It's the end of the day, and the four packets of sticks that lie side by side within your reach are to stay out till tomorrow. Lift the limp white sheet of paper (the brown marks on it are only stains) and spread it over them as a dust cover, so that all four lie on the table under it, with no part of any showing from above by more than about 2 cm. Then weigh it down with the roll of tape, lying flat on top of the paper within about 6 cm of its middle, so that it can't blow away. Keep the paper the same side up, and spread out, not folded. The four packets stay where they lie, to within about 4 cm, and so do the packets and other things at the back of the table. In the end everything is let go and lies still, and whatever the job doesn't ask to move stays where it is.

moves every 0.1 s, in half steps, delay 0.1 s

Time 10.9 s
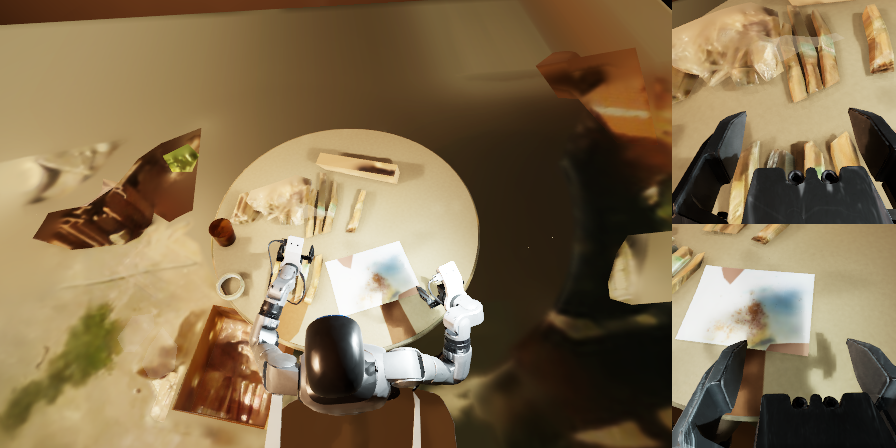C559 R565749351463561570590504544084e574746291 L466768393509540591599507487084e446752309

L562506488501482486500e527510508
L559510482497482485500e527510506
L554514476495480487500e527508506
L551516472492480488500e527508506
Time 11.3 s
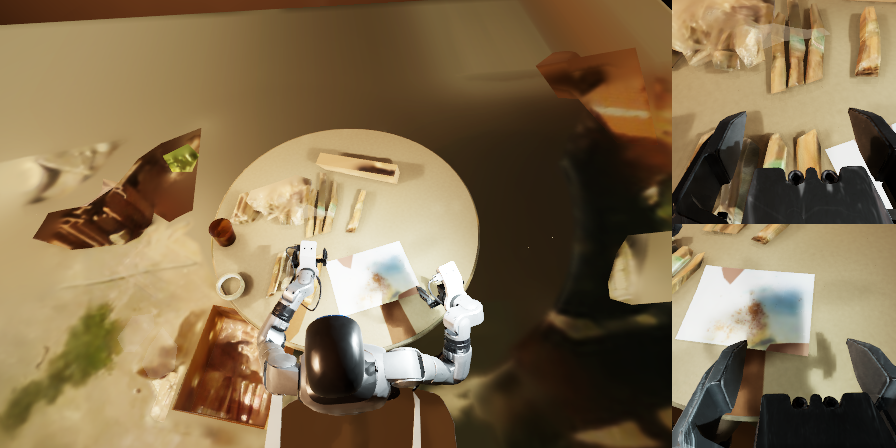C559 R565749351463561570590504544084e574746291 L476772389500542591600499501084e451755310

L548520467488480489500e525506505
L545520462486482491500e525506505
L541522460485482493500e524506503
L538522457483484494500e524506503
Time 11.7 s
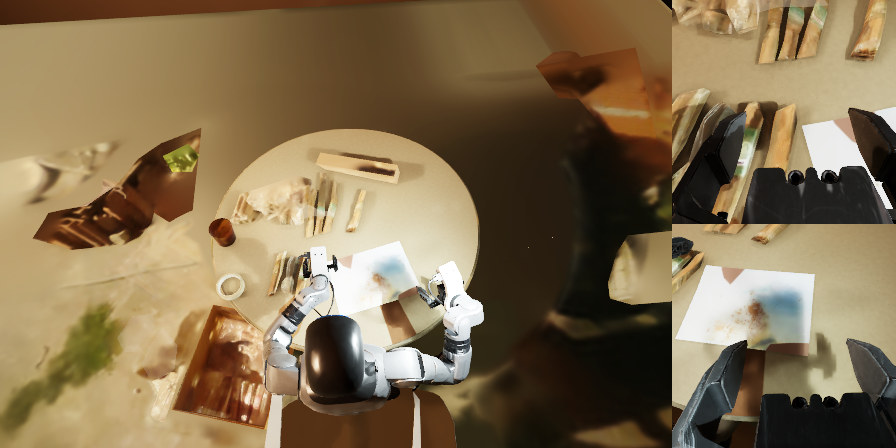C559 R565749351463561570590504544084e574746291 L482777384491550586599495513084e455756310

L534522454482484496500e522504503
L532520454482486496500e522504503
L527518457484488499500e520504502
L525516460484490501500e518502502
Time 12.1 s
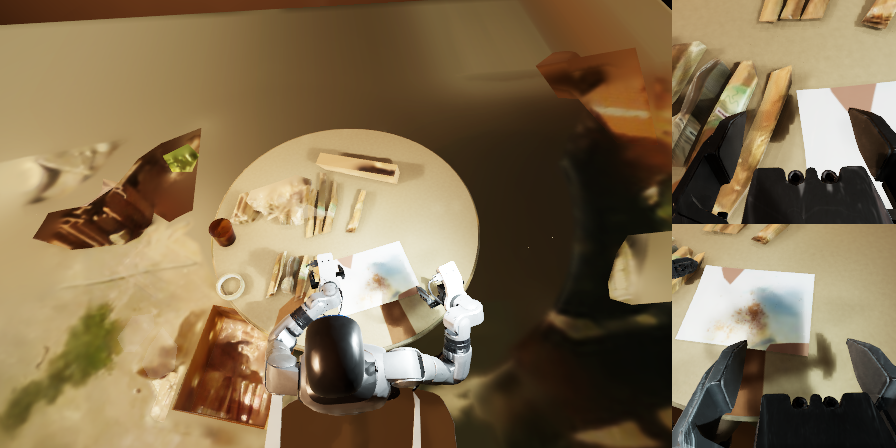C559 R565749351463561570590504544084e574746291 L486782375483560578597497524084e458757310

L522514462485492501500e516502501
L519510467487492501500e514502501
L516504473492494500500e512502500
L514502480494498501500e510500500
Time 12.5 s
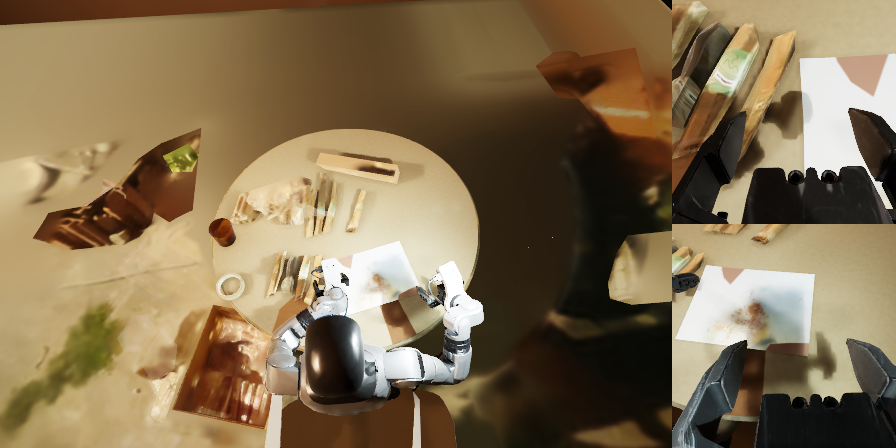C559 R565749351463561570590504544084e574746291 L489786368477567570595501531084e461757310

L513498488e506500501
L511496494e506500501
L511492498
L508492500
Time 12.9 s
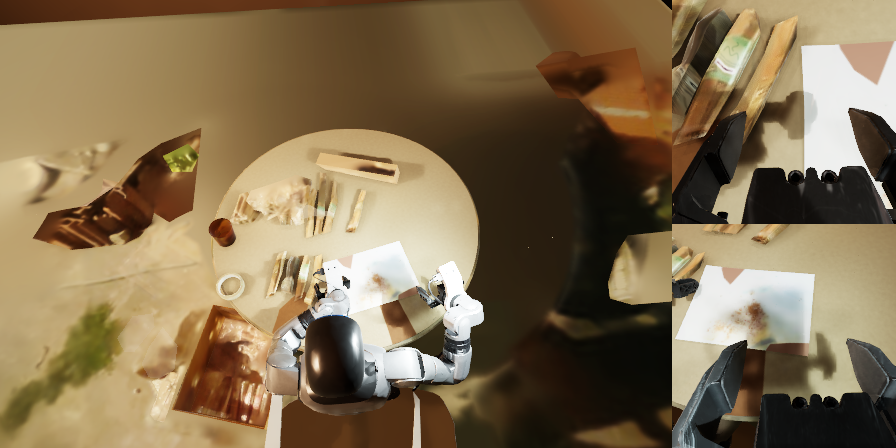C559 R565749351463561570590504544084e574746291 L489786367476569569595503531084e461757310

L508494500
L508494502
L506496501
L506496501
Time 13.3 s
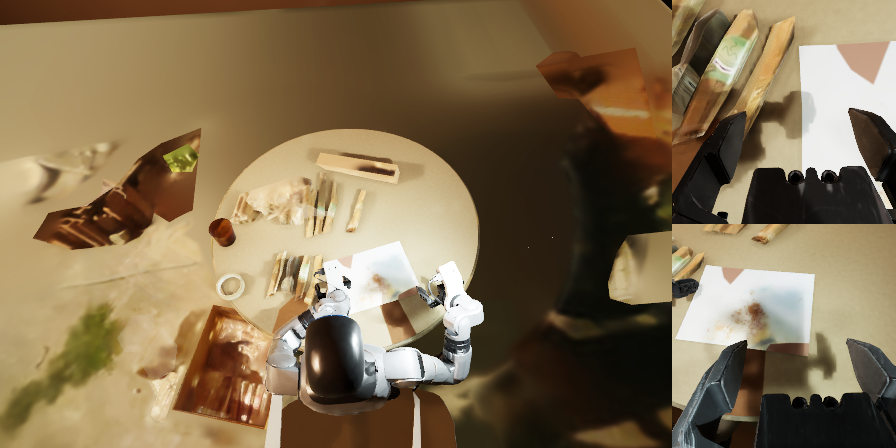C559 R565749351463561570590504544084e574746291 L490786366476569569595502531084e461757310

L504498501
hold
hold
hold
L505518503500498500463
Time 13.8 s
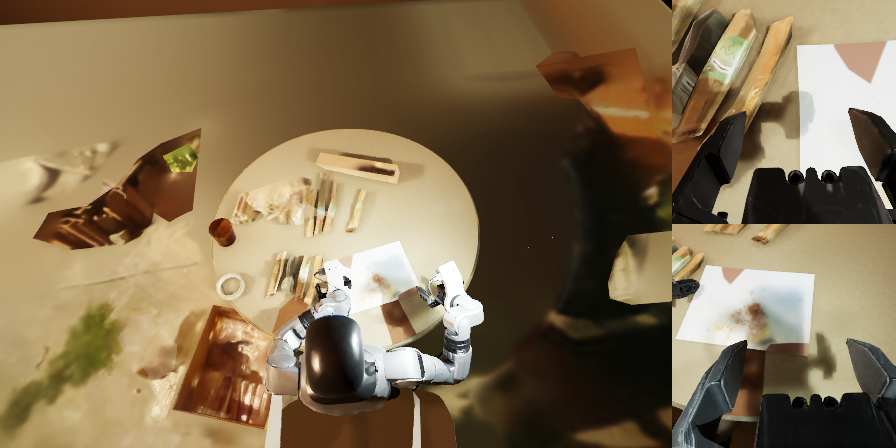C559 R565749351463561570590504544084e574746291 L491786366477569569595501530084e462757310

L507532504500498500463
L503536505502498502477
L498534502502498502481
L498530502500500502485
